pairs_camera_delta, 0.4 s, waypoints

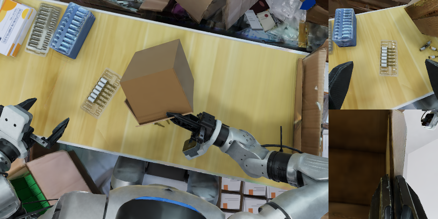R 15 9 663, -91 -41 -6, -21 58 -78, 3. L -252 5 654, 46 -63 63, 85 51 -10, 82. Camera 866, 0 -9 -100

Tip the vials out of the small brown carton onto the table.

R: position x=+10 y=-14 z=-9 rotation rx=-7.8 ry=-5.7 rz=+9.0 grip=-3 | L: position x=-1 y=+0 z=+0 rotation rx=+0.1 ry=+0.1 rz=+0.0
